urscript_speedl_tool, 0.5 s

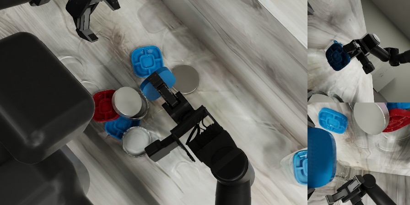R 10 1037 225, -53 38 75, -34 -91 22, 89. L -112 1005 355, 67 1 -74, -55 68 -48, 107. Camera 1201, 0 99 17, 100 0 0

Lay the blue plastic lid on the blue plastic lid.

speedl(in_tool([-0.027, 0.047, 0.008, -0.38, -0.01, -0.37]), a=5) # right
rq_move(76) # right
speedl(in_tool([-0.011, -0.024, 0.127, 0.00, 0.01, -0.21]), a=5) # left
rq_move(0) # left
